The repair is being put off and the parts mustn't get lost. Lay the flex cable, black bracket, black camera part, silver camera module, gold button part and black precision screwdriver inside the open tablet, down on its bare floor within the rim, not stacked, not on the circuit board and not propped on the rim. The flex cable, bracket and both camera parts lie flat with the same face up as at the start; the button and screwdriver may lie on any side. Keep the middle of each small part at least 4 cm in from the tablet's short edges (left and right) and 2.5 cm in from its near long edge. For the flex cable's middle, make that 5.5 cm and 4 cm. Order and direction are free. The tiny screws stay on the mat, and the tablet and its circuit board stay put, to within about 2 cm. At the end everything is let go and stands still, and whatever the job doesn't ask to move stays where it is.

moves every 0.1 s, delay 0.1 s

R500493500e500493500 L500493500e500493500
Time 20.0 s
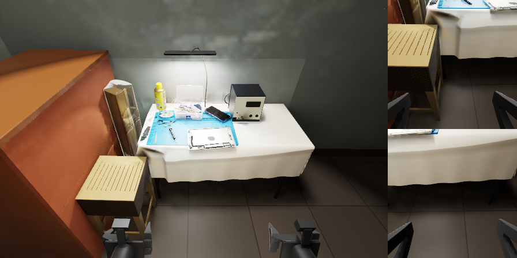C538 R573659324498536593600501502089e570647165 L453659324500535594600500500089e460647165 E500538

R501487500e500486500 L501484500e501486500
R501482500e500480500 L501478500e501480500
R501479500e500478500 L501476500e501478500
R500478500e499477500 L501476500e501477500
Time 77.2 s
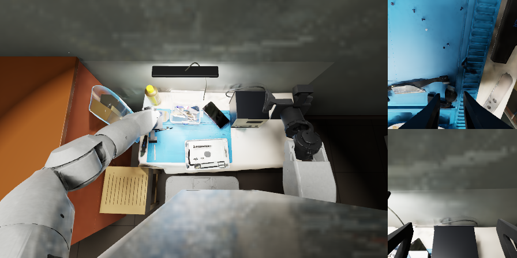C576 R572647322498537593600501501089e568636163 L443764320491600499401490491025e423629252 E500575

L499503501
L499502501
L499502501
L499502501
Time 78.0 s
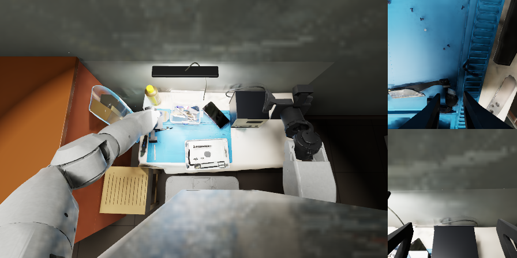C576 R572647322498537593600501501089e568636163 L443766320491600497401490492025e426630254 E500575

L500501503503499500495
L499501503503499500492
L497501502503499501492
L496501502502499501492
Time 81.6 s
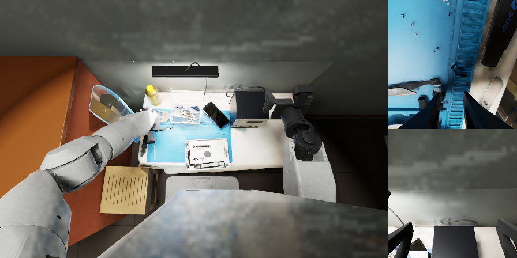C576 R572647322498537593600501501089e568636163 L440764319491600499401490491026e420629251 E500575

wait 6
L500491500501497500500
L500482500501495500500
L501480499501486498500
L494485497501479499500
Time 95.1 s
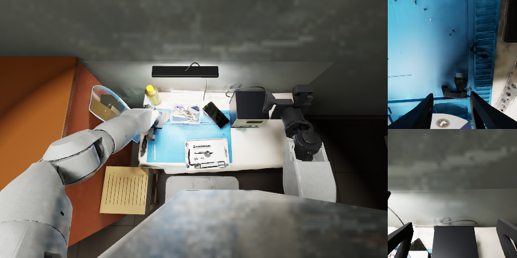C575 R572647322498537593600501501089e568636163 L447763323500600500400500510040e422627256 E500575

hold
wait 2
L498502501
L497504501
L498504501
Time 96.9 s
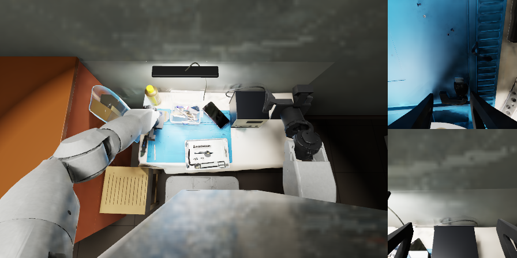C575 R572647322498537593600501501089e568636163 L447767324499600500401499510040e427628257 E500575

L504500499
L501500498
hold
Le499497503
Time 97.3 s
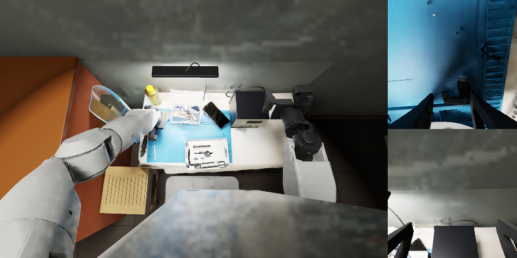C575 R572647322498537593600501501089e568636163 L448767324499600500401499511040e427628257 E500575

Le499497503
L499499501
hold
hold
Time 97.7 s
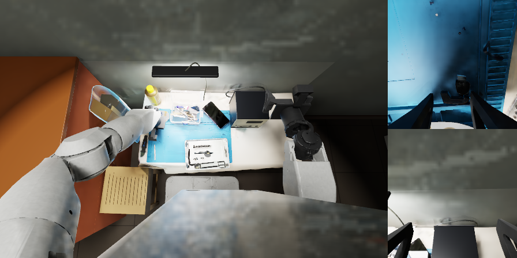C575 R572647322498537593600501501089e568636163 L449767324500600500401500510040e427628258 E500575

hold
hold
hold
hold
hold
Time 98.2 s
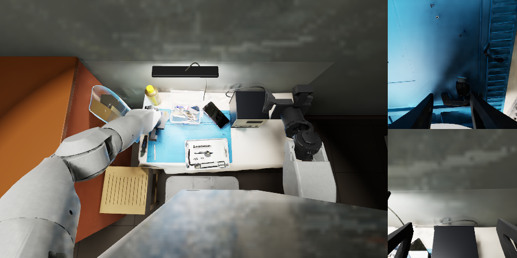C575 R572647322498537593600501501089e568636163 L449767323500600500401500510040e427628258 E500575

hold
L499500501
L499501500
hold
L500502500
L502501500500501500495
L502500499500500500495
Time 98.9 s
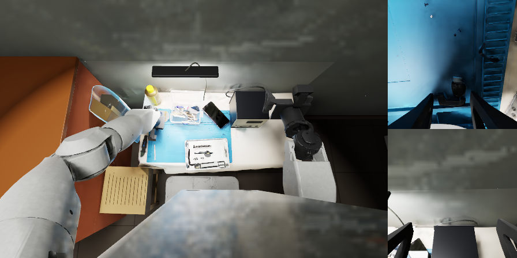C575 R572647322498537593600501501089e568636163 L448767324500600500400500510040e428628258 E500575

L503499500500500500492
L501500499500500500492
L500500499500500500492
L501500499500500500492
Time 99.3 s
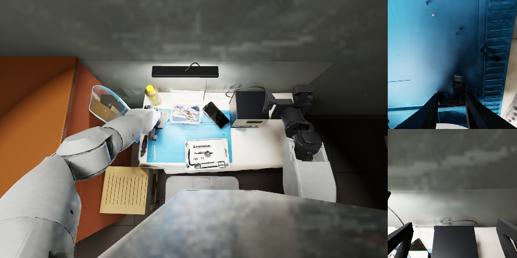C575 R572647322498537593600501501089e568636163 L448767324500600500401500510029e428628258 E500575

L501500499500500500495
L500499500500500500495
L499498500500500500506
L498495500
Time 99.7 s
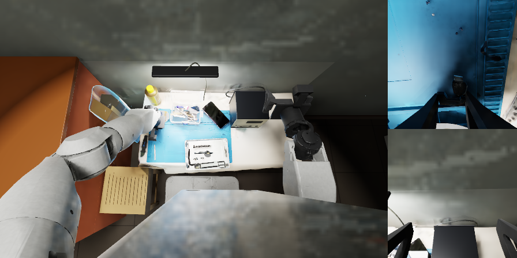C575 R572647322498537593600501501089e568636163 L448767324499600500401499510029e427628258 E500575

L500484499
L500474499
L513472490500497499500
L526476478499495500500
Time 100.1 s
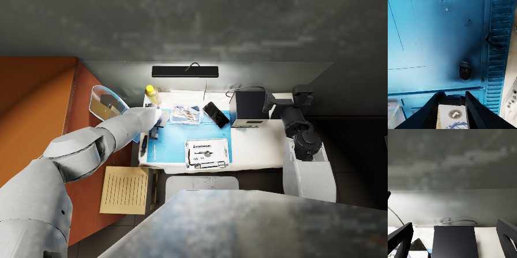C575 R572647322498537593600501501089e568636163 L450760325499600502400499509029e421626257 E500575

L548489464499494498500
L563500458498495498500
L567504456498495498500
L568502460499495498500
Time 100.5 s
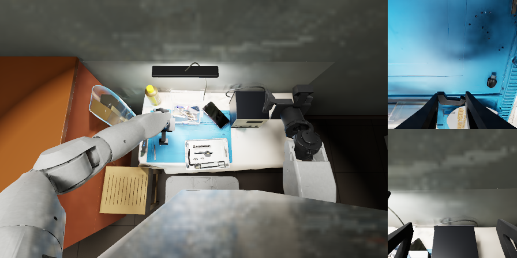C575 R572647322498537593600501501089e568636163 L465756314497600501400497500029e418628250 E500575

L568499464500494497500
L564500464500494498500
L565500463499494498500
L566500462499494498500
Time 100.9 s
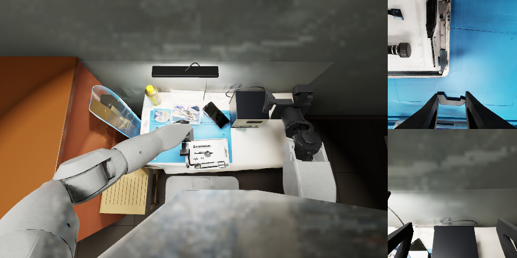C575 R572647322498537593600501501089e568636163 L488756302498600501400498492029e427634243 E500575

L567499463499494498500
L567499464499494498500
L563499466499494498500
L559500468499494498500
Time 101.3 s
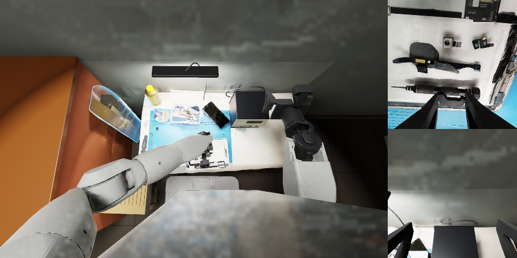C575 R572647322498537593600501501089e568636163 L512756289499600501401499483029e439640237 E500575

L541506476499495499500
L526512483499495500500
L511514492
L502514497
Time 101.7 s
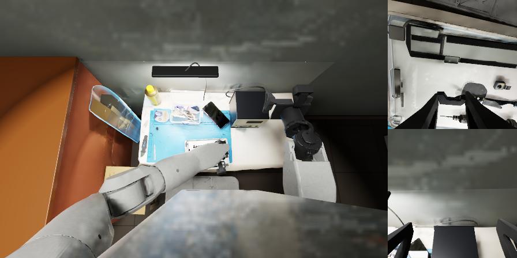C575 R572647322498537593600501501089e568636163 L528759280500600500403500477029e451642233 E500575

L499511500
L499509500
L502505501
L504503500
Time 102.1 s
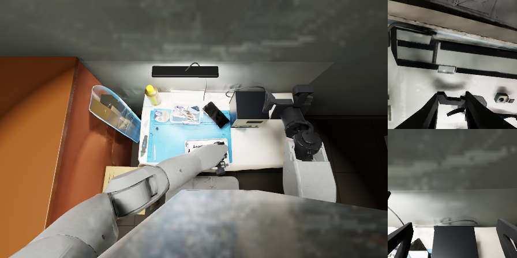C575 R572647322498537593600501501089e568636163 L526764280499600500403499475029e454643233 E500575

L503502500500501499514
L501502500500501499508
L500501500500500500505
hold
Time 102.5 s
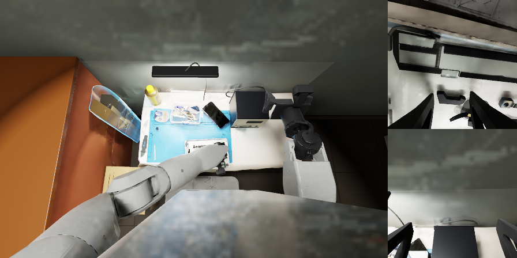C575 R572647322498537593600501501089e568636163 L527765279500600500403499475038e455643233 E500575

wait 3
L500486501500501500495
L500473501501501500495
L484468508501503499492
L463473515500503499495
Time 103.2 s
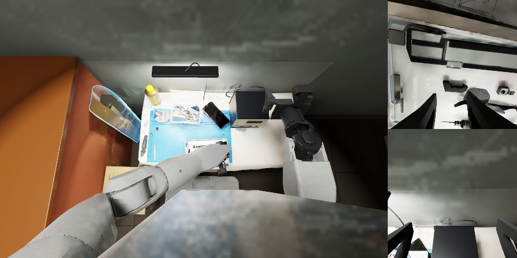C575 R572647322498537593600501501089e568636163 L529758280500600501403500477032e451642233 E500575

L439486525500503501500
L426497531500503503500
L427500534501503502500
L432498533501503501500
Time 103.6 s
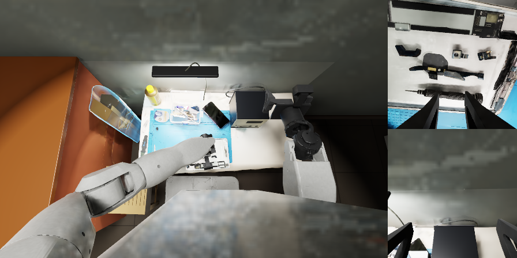C575 R572647322498537593600501501089e568636163 L508754288499600500402499482028e435639235 E500575

L435497532500503500500
L433498531500504500500
L432498533501503501500
L429498533501503502500e472485508
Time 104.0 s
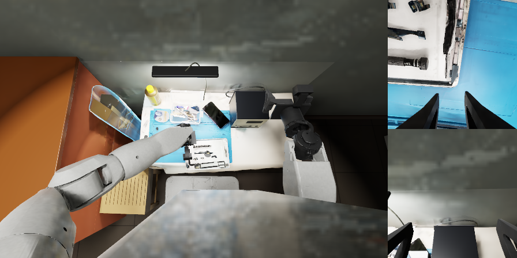C575 R572647322498537593600501501089e568636163 L486753299502600500401501487028e422634240 E500575

L429499531500503502500e475485508
L432499529500503501500
L435500529500503502500
L438500529500504502500
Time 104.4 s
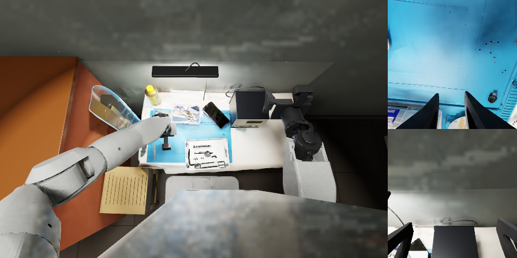C575 R572647322498537593600501501089e568636163 L462753311501600500400501492028e413629244 E500575

L457509522500503501500
L474517516501503501500
L491519508
L506516503
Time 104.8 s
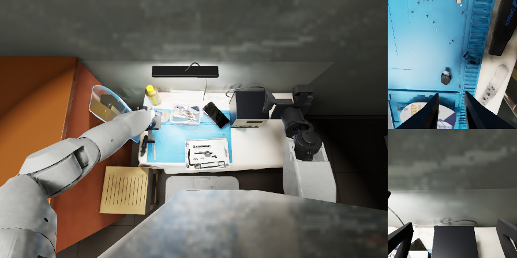C575 R572647322498537593600501501089e568636163 L444758319498600501400498496028e412626249 E500575

L510511502
L505508503
L499505505
L498503504
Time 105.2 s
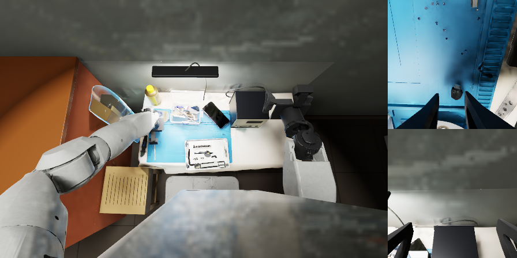C575 R572647322498537593600501501089e568636163 L448763319500600500400500497028e418628251 E500575

L498502502
hold
L503500501
L502499502
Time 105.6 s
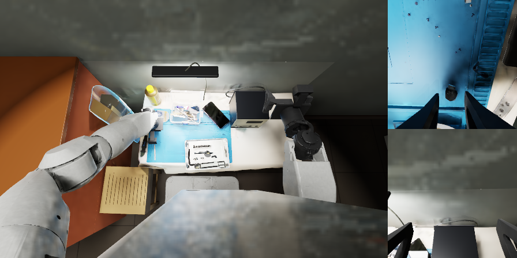C575 R572647322498537593600501501089e568636163 L446764319500600500400500497028e420628251 E500575

L500499502
hold
hold
hold
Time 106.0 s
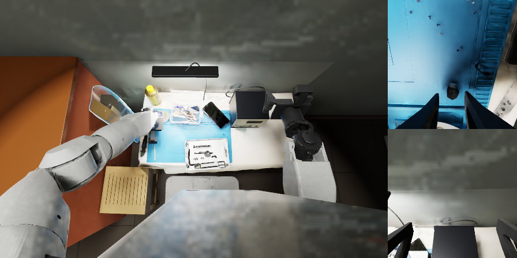C575 R572647322498537593600501501089e568636163 L447764320500600500400500497028e420628252 E500575

hold
L501501500
L501502501
L501503501
L502502502
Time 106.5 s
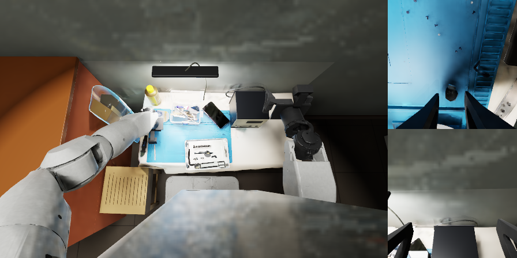C575 R572647322498537593600501501089e568636163 L446764319500600500400500497028e421628252 E500575

L501502502
L501502501
L501502500
L501502500
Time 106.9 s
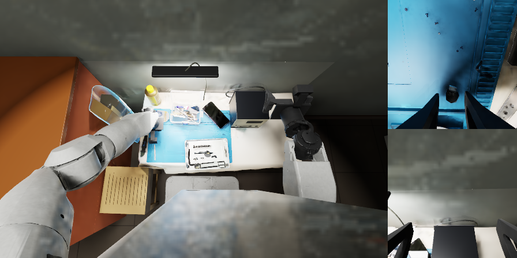C575 R572647322498537593600501501089e568636163 L446766320500600500400500497028e422629253 E500575

L501503500
L501502501
L501502501
L502502501
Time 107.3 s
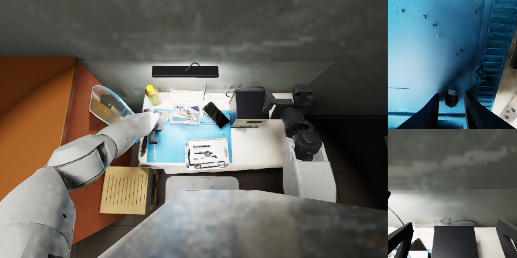C575 R572647322498537593600501501089e568636163 L446767320500600500400500497028e424629253 E500575

L501500501500500500495
L501499500500500500495
L501499500500500500492
L500499499500500500492
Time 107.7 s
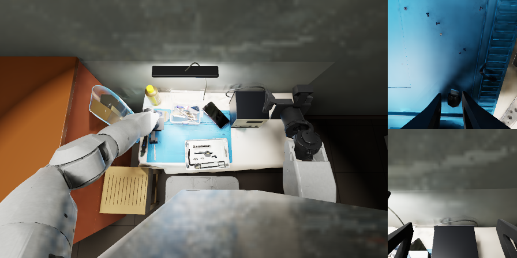C575 R572647322498537593600501501089e568636163 L447767320500600500400500497022e425629253 E500575

L499499499500499500492
L499499499500499501493
L499500499500500501494
L501500500500500500495
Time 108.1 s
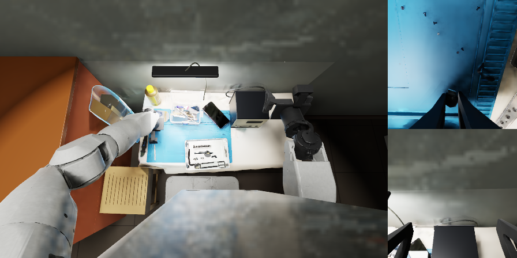C575 R572647322498537593600501501089e568636163 L446767320499600500400499497014e425629253 E500575

L500499500500500500495
L501499500500500500506
hold
L501487500
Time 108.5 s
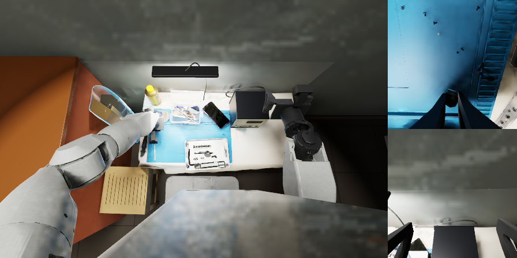C575 R572647322498537593600501501089e568636163 L446767320499600500400499497014e424629253 E500575

L501475499
L518470493500498499500
L527474484499497500500
L549487474499497499500
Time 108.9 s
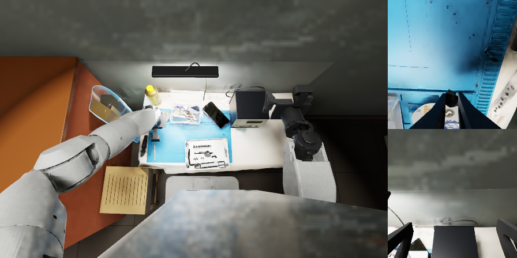C575 R572647322498537593600501501089e568636163 L450758321498600502400498494014e418628250 E500575

L567498469
L574502468499498498500
L576501470499497498500
L574500473499497498500
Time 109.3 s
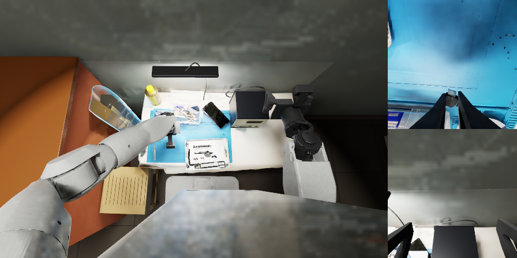C575 R572647322498537593600501501089e568636163 L472756311498600501400498490014e422632245 E500575

L571499474500498499500
L571499475500497499500
L572499473499497498500
L572499472499497498500
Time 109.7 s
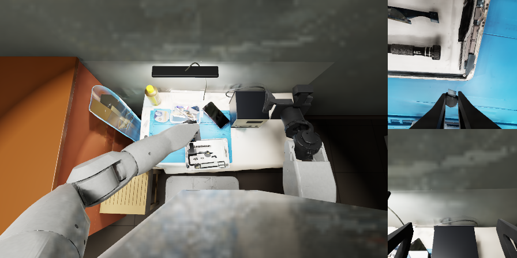C575 R572647322498537593600501501089e568636163 L498756302498600501401498486014e435637242 E500575

L571499473
L565500474499497500500
L562501476499497500500
L547505481500498499500
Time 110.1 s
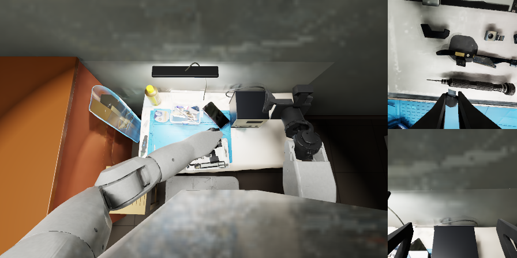C575 R572647322498537593600501501089e568636163 L523756293499600500402499481014e450641239 E500575

L532510486500498499500
L513513493
L500515497
L498511500
